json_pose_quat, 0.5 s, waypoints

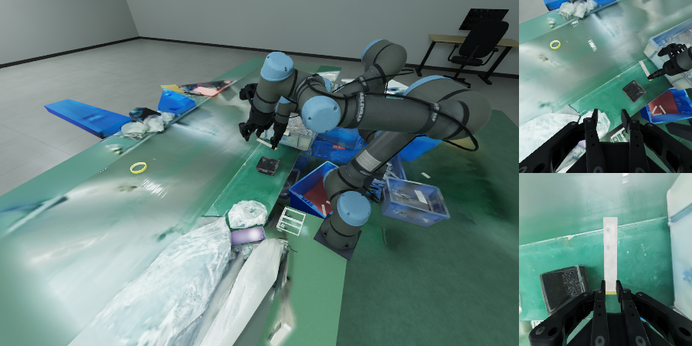R 530 2 99, 13 13 -98, 8 -99 -12, 23. L 434 331 382, 41 -14 -90, -37 -93 -3, 48. Camera 28 829 803, 43 -58 -70, -80 -60 0
{"right": {"position": [0.530, 0.002, 0.099], "rotation": [0.062, -0.995, -0.036, -0.069], "gripper": 0.023}, "left": {"position": [0.434, 0.331, 0.382], "rotation": [0.029, 0.957, -0.186, 0.222], "gripper": 0.048}}

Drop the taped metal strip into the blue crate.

{"right": {"position": [0.563, 0.060, 0.108], "rotation": [0.142, -0.941, -0.265, -0.154], "gripper": 0.022}, "left": {"position": [0.507, 0.324, 0.335], "rotation": [0.062, 0.891, -0.408, 0.188]}}
